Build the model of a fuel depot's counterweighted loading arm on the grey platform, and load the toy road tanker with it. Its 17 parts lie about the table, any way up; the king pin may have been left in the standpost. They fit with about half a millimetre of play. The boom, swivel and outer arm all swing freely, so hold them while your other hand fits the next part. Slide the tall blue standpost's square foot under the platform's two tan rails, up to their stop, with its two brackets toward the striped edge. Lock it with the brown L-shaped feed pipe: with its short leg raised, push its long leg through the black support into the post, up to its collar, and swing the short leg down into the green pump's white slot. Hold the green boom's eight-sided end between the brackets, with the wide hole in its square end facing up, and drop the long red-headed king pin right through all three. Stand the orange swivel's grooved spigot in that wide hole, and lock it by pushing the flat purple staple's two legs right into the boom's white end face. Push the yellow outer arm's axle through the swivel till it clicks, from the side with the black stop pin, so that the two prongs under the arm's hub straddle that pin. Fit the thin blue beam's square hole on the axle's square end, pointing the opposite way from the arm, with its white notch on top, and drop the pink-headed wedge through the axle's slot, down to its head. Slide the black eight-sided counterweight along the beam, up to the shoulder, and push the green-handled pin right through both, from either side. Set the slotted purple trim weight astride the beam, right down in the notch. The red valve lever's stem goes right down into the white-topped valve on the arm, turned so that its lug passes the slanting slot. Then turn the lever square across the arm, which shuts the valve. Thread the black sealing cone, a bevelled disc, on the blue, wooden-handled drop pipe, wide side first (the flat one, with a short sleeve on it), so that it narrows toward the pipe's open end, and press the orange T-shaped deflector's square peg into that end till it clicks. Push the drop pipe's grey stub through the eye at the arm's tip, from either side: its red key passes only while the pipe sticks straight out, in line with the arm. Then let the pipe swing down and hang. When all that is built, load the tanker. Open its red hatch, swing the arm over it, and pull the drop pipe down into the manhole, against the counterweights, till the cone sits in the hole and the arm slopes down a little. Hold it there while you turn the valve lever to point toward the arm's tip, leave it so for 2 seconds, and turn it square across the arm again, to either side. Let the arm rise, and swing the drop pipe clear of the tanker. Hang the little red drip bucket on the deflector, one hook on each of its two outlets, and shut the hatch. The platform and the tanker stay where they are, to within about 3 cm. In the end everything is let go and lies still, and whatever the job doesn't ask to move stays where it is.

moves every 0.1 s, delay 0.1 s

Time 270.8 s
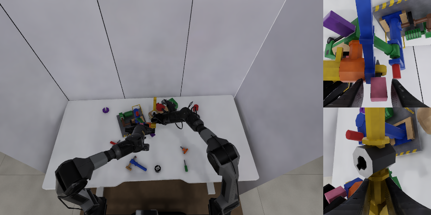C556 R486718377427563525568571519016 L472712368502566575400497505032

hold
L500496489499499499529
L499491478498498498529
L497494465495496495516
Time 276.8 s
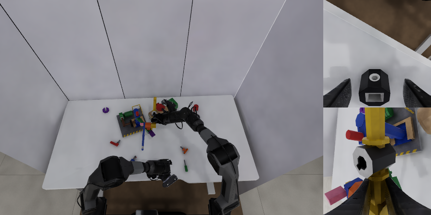C556 R486718377427563525568571519016 L492762323486597520416499445060

L499505506
L500502506
L500501505
L500501505
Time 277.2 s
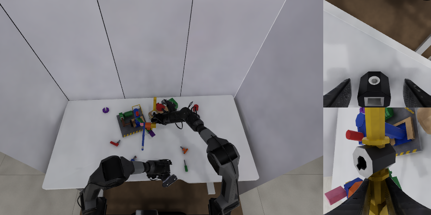C556 R486718377427563525568571519016 L491763323486597520416499445060

L500501505
L500501504
L500501503
hold
hold
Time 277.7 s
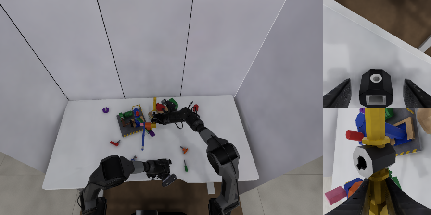C556 R486718377427563525568571519016 L492763324486597521416500446060

hold
hold
hold
L500500500500500500460
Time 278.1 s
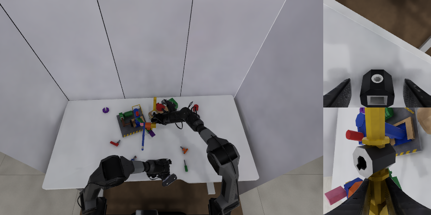C556 R486718377427563525568571519016 L492763324487597521416500446060

L500500500500500500460
L500500500500500500460
L500500499500500500467
L500500499500500500467
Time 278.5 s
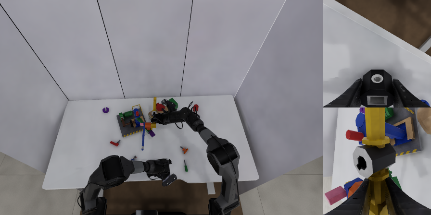C556 R486718377427563525568571519016 L492763324487597521416500446034

L500500500500500500467
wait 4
R503501500497502501490
R505503501494504502490
R508503502492508502490
R509503502490511502490
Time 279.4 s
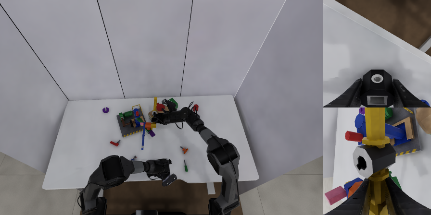C556 R486718378427563525568572516016 L492763324487597521416500446034

R509503502490512502490
R509503501490512502490
R510503503491512502490
R511502504492513502490
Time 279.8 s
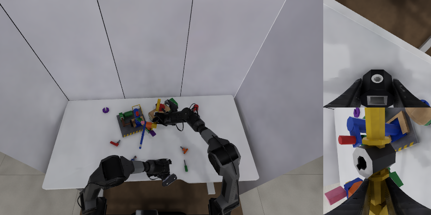C556 R488719377427564525566575499016 L492763324487597521416500446034

R511502504492513502490
R511502504492513502490
R510503503492513503490
R510503503492513503490
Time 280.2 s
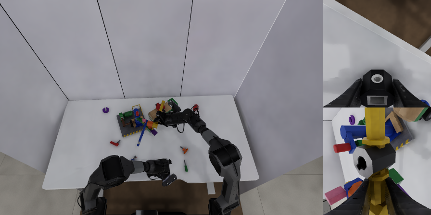C556 R490720377429565528563576484016 L492763324487597521416500446034

R510503504492513503490
R509502504492513504490
R509502504492514504490
R509503503492514504490
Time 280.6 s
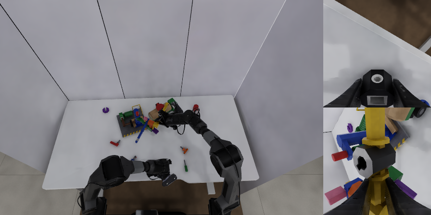C556 R491721377430565531557576470016 L492763324487597521416500446034

R508503504492514505490
R508502504492513505490
R508502504492513505490
R508502504493513505490
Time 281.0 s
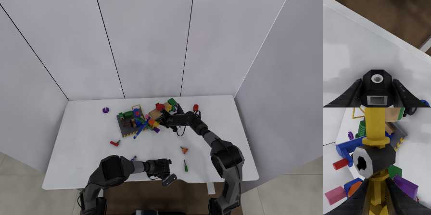C556 R493722378431564534548575454016 L492763324487597521416500446034

R507502503496510504490
R505501503498506502490
R504500503499504501490
R504500503
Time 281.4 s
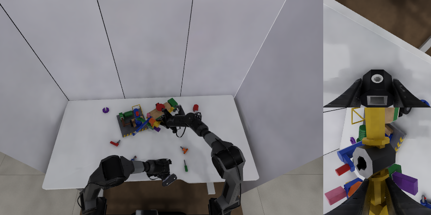C556 R493722378432563536542575448016 L492763324487597521416500446034

R504500503
R504500503
R503500502
R502500501
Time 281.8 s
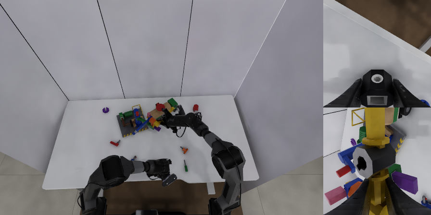C556 R494722378432563537541575448016 L492763324487597521416500446034

hold
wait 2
L500490499499500498490
L499480498499500496490
L500473497498501491490
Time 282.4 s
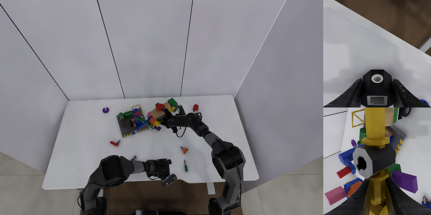C556 R494722378432563537541575447016 L491763324487597521416500446034

L502467496498502485490
L504470497498502480490
L506474497499502477490
L507476499501502476490
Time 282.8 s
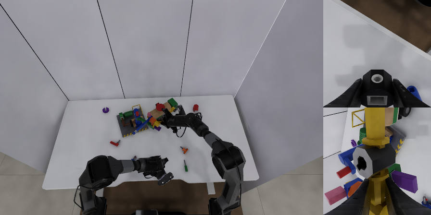C556 R494722378432563537541575447016 L489755323500598518416510447034

L507476501502501476490
L506474504505500475490
L505472507507499474490
L503470510509498474490
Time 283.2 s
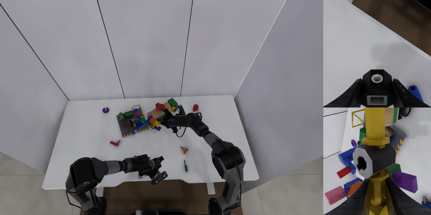C556 R494722378432563537541575447016 L488749323525595520421532448034

L502468514511497474490
L500467517513496475490
L498465520515494475490
L495463522514495476490
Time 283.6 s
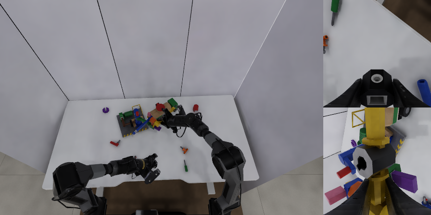C556 R494722378432563537541575447016 L485743327546583531434555448034

L499470516510497483490
L504478510506499489490
L507484506504500493490
L507487504503500494490
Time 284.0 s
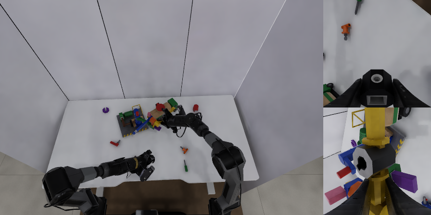C556 R494722378432563537541575447016 L483739330553576537442565451034

L507487504503500495490
L506487504503500495490
L505489503502500496490
L505492503502500497490
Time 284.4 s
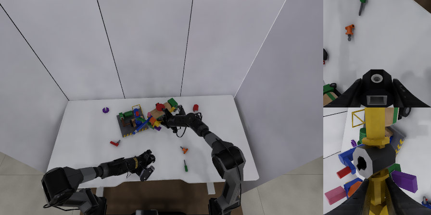C556 R494722378432563537541575447016 L484737330556574538444567452034

L503495502
L502496502
L501498501
hold
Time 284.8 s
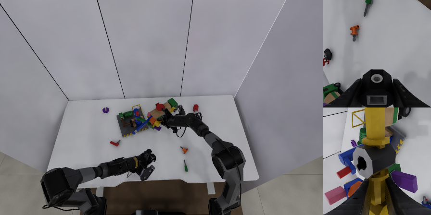C556 R494722378432563537541575447016 L485736331557572539445569453034

hold
hold
L500492502503500496490
L500484503507499493490
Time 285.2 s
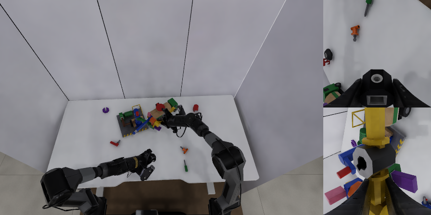C556 R494722378432563537541575447016 L485735331558572540445570453034

L500479503509499488490
L498481501509499486490
L493480504510496485490
L490477508511494484490
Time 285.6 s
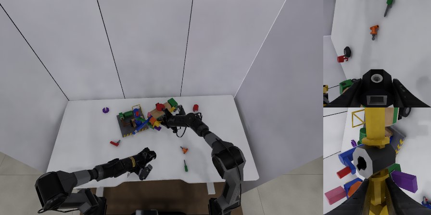C556 R494722378432563537541575447016 L485728332566559546456580459034

L484476513514491486490
L478476517515488488490
L471478519515486491490
L467480519515485493490
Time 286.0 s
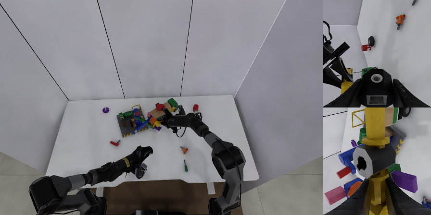C556 R494722378432563537541575447016 L480720336569541560473591469034

L463482518515484496490
L463485517514484498490
L472490512510488499490
L475493509508489500490
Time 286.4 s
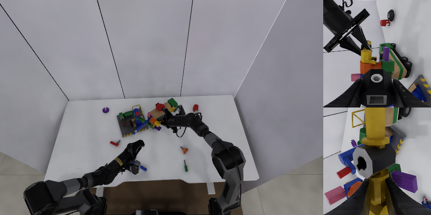C556 R494722378432563537541575447016 L469714343558525578484597481034

L478495508507490501490
L478496507506490501490
L481497506505492501490
L484498506504493501490
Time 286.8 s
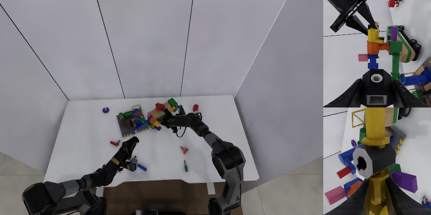C556 R494722378432563537541575447016 L462712346549519585485598487034

L488500506504495502490
L491501506503495502490
L492503505502496502490
L493505505502496502490
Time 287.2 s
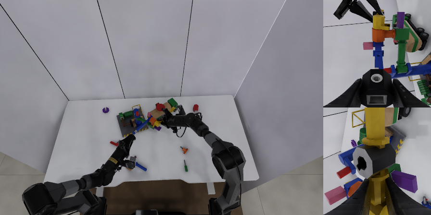C556 R494722378432563537541575447016 L459710348545515588486598490034

L493505506502496502490
L495505504501497502490
L497505502
L499506500
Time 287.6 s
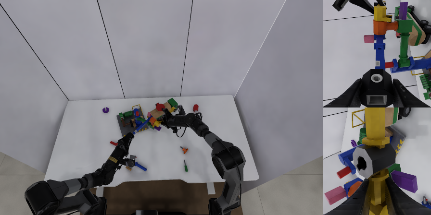C556 R494722378432563538541575447016 L458710350541513590486599492034

L500506500
L500505499
L500505499
L500504499
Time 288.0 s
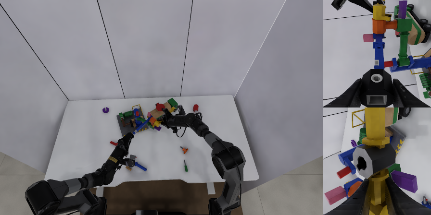C556 R494722378432563538541575447016 L457710350540513591485599492034

L500504499
L500502499
hold
hold
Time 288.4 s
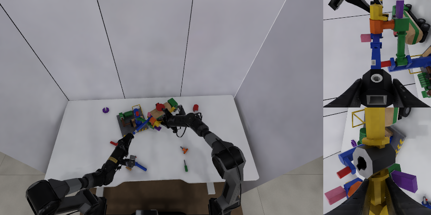C556 R494722378432563538541575447016 L457711350540514591485598491034

hold
L502500502
L504500505
L505500507501501500490
L505497506
L505495504
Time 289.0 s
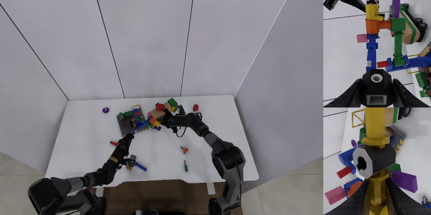C556 R494722378432563538541575447016 L458713351540516590483598490034

L504494503
L503495503
L503495502
L503495502
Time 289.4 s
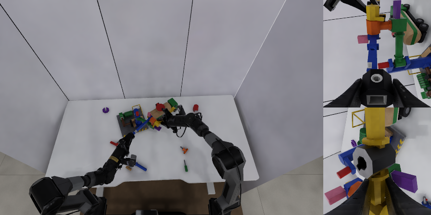C556 R494722378432563538541575447016 L458712351540515590483598491034

L502496502
L501497501
hold
hold
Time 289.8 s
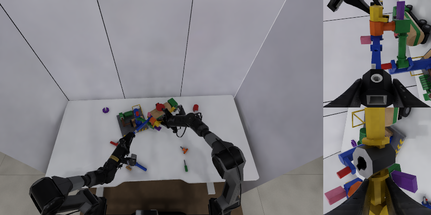C556 R494722378432563538541575447016 L459711352541514590484598492034

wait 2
L501500500
L502500501
L502500502
L502501503
L502501504
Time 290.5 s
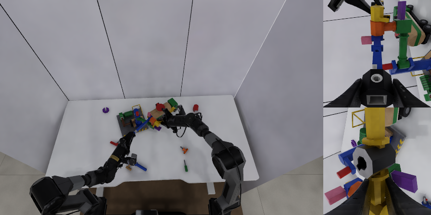C556 R494722378432563538541575447016 L459711352541514590484598492034

L503501504
L503501504
L503501504
L503501504
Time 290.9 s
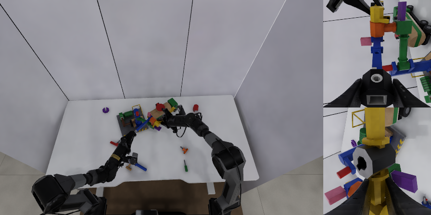C556 R494722378432563538541575447016 L460712353541514590484598492034

L502501503
hold
hold
hold
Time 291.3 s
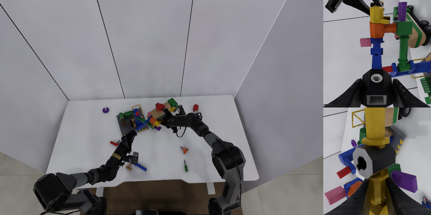C556 R494722378432563538541575447016 L461712354541514590484598492034

hold
L501500502501500499490
L503501503502500498490
L504500505502500497490
L505500506502500498490
